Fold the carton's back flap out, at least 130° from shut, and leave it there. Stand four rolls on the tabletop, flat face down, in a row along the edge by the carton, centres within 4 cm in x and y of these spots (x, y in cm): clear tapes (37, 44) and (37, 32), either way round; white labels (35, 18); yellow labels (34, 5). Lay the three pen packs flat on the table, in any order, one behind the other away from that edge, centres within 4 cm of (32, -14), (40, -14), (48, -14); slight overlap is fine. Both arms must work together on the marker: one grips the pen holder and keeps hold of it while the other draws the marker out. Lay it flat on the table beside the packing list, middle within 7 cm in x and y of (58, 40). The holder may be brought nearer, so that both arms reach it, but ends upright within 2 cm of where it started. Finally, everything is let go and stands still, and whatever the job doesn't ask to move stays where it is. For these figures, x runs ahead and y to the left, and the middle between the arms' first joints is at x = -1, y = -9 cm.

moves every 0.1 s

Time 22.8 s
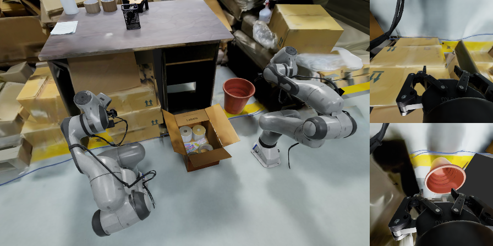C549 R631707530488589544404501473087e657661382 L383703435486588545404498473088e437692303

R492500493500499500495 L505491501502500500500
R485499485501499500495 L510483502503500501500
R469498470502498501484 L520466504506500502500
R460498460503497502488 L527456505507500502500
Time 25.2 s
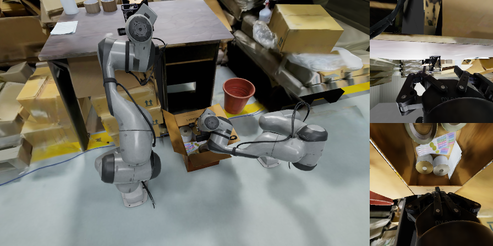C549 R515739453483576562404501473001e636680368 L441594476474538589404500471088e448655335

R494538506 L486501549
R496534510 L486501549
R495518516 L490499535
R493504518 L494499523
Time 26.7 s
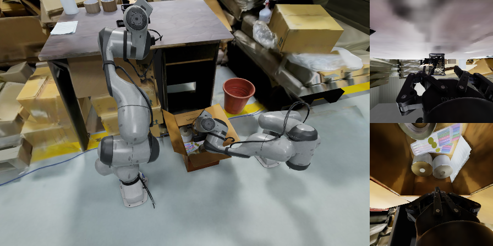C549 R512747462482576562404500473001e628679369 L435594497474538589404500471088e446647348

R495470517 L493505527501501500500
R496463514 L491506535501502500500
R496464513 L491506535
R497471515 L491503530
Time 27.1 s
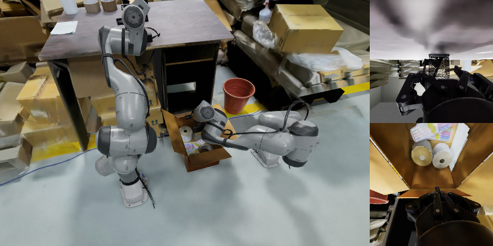C549 R510733468482576562404500473001e626676371 L431597511475538589404500473088e444643355

R497484514 L495501520
R498491509 L497501515
R496490515 L499500507500500500495
R493484526 L500499502500500500495
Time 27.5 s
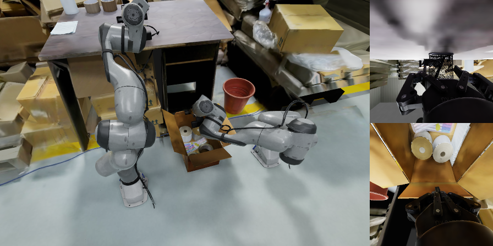C549 R509728475482576562404500473001e622674374 L430597516475537589404500473084e443641360

R489488538 L500500499500500500460
R487496540 L500501499499500500460
R490503529 L500501499499500500460
R493505518 L500501499500500500460
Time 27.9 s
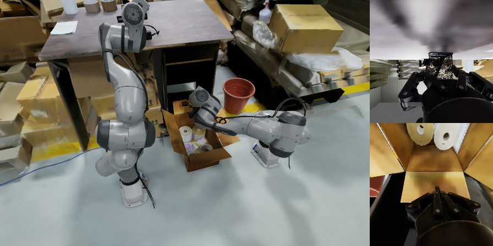C549 R505726489483576562404500473001e612670380 L430597516475538589404500473075e442641360

R495506512 L500491497500500500460
R495507516 L501481495500500500460
R495508517 L508474476500502500490
R495508513 L513477460500503500490
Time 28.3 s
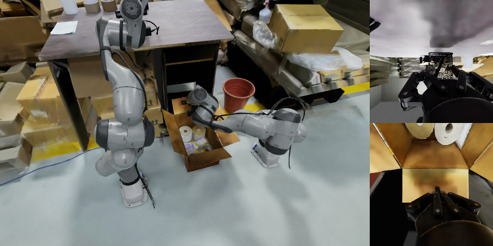C549 R503729496483576562404500473001e608669383 L432590510476537590403500475075e442641358

R495512511 L519488440499504500490
R494516514 L521496432499505500490
R494518517 L522499432500506500490
R494517514 L521499433500506500490
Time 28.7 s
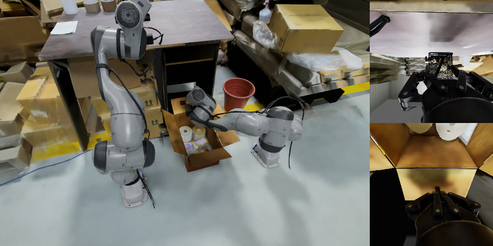C549 R501735502483576562404500473001e603669386 L441586482483537591402500482075e442649340

R499504497 L521500434500505500490
R503491482 L522501433500506500490
R513475463499499500499 L524514437500509500490
R521468456499497499499 L526525442500512499490
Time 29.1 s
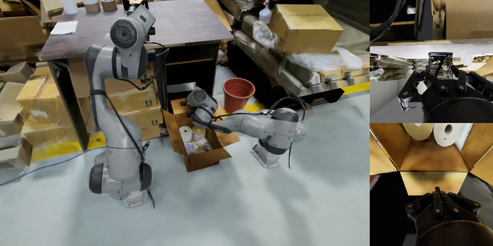C549 R503730492481577561404500471001e611668383 L451589454493538592400500493075e438661323

R535461458497489497499 L525544455500516499490
R545459465496482495499 L524555465500518500490
R553461473493476494514 L523563478501519500490
R554462474493473494507 L523564483501519500490
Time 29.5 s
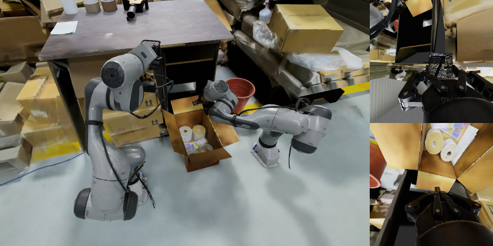C549 R521712478470582549417504444007e639661381 L462613440517539591402499519075e424678306

R555461476493473494509 L527563486501519499490
R555461476493473493500 L531560486501518499490
R553460476494472492507 L538557486501517499490
R552460477494471492500 L542554486501516499490
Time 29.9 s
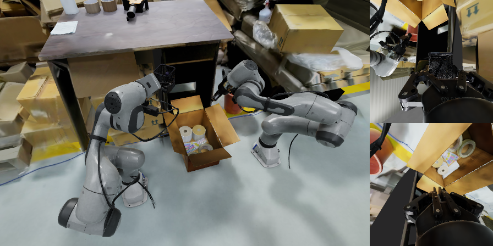C549 R543694467462589527449504414013e667659388 L476639434541539583410500544075e406691301

R547457476495467491508 L547548487501514499490e460509502
R542453474496463489500 L551546488501513500490e463497507
R531450475499461488507 L556541489501512499490
R523451476500459488500 L558539492500511499490
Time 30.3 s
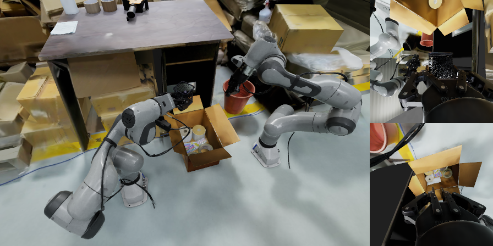C549 R558674455467595503505505400022e679654401 L498659429556538574420500561075e393688304

R514453477502458488505 L558535498501509499490
R511453479503458488500 L560531501501510499490
R502457480505459488505 L558525512500510499490
R497460481505459489500 L557519520500509499490
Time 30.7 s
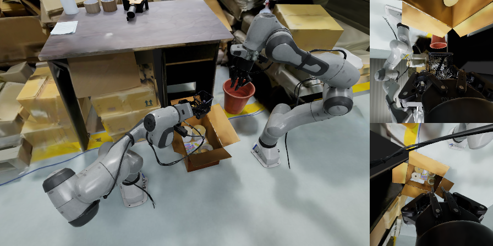C549 R562655444485599493566504425027e672642419 L522672430565538565430499571075e397667315

R484470482506459490500 L552510529500508499490
R474477484506459492500 L547506531500507499490
R463490486506463494500 L533501525500505499490
R461497490506468496500 L522499516501503499490
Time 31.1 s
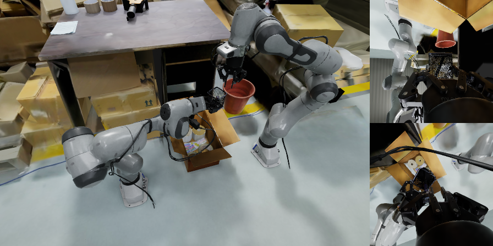C549 R550647436498600496597501476029e654635432 L540676442571538559436500577075e408644338

R470501494505478498500 L508498504
R480501497503487498500 L502498500
R492500501501494499500 L500498499
R497500502 L500498500
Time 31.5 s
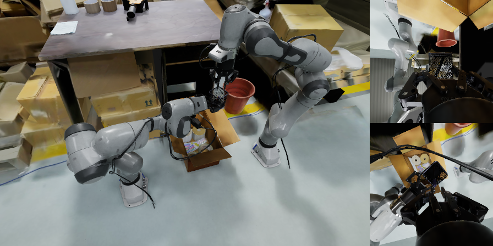C549 R542647435500600499600500494029e646633434 L541676443571538559436500577075e409642341

hold
hold
R500502501
R500502501
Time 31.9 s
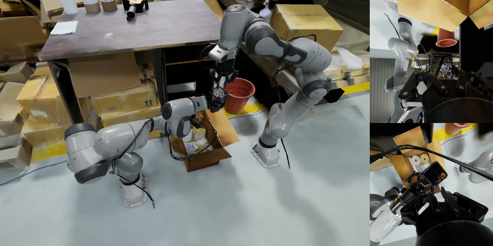C549 R543647435500600499600500493029e646633434 L541675443572538559436500577075e409642341

R499502501
hold
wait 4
R499509500
R499518501
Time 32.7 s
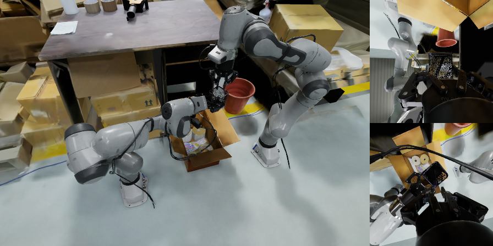C549 R542650435501600500600499493029e646633434 L541675443571537559436500577075e409642341

R499529501500502500500
R500532501
R500525500
R500516500
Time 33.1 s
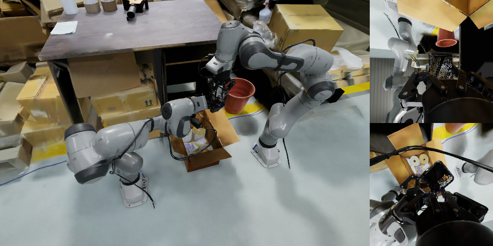C549 R541661435501600500600499491029e651634433 L541675443571537559436500577075e409642341

R501505500500500501495
R502502500500500501495
R502500500500500500472
R501500500499500500476
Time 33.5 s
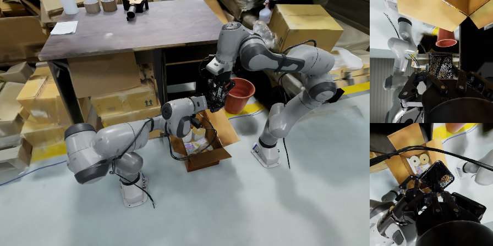C549 R542662435500600501600500491018e653634432 L541675443571537559436500577075e409642341

R500501500499500500478
R500500500499500500485
R500491498500500500485
R500482495500500500485
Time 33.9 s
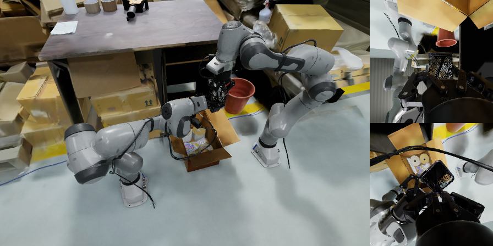C549 R542660435500600500600500491015e651634432 L541675443571537559436500577075e409642341

R500466492
R499458491
R499452490
R499452490
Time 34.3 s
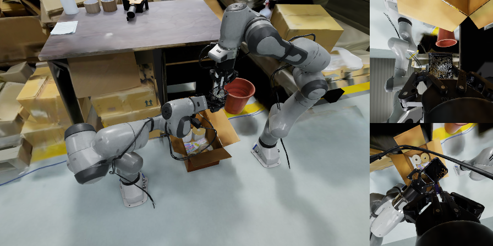C549 R541645431499600500600501491015e643633434 L541675443571537559436500577075e409642341

R499464492
R499475496
R500490498
R501496499
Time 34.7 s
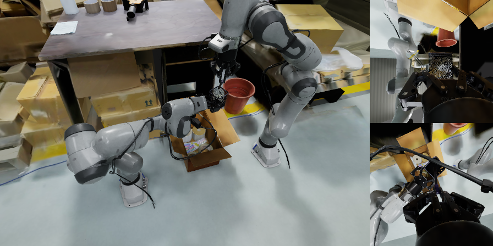C549 R541634429500600500600500491015e632634437 L541675443571537559436500577075e409643340

hold
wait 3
R502500500497503501490 L492500493
R503499500494506502490 L484500487500498500490
R505498501490507503490 L467500472499496500490
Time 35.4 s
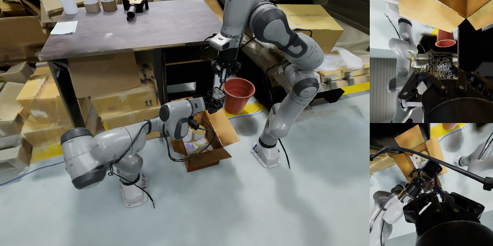C549 R542633429498600494599501485015e635634437 L537675439571537560435500576075e405648334

R505498500489508503490 L456500464499494500490
R506499500487510504490 L445493465500492500490
R506498500486511504490 L441487470500491500490
R507497500485511505490 L441474486499490501490
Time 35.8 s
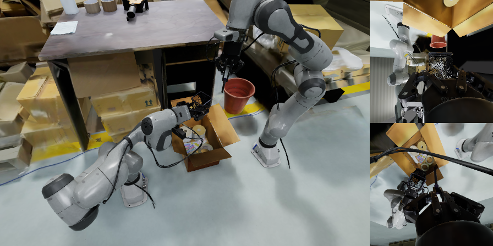C549 R544632429490597477595503470015e645633435 L514670426564537568427500568075e394678308

R506497500485511505490 L442465499499489501490
R504497500486511506490 L446458510499488501490
R503496500486511506490 L448457511499488501490
R500494499487511507490 L449456510500488501490
